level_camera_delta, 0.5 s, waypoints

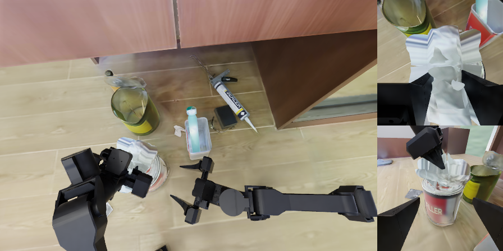R -36 572 26, -91 28 30, 31 -1 95, 86. L -194 557 73, 7 87 49, 93 12 -35, 39. Camera 828, -1 94 35, 100 1 0

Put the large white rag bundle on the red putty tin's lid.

R500500500500500500501 L499504500498500500547
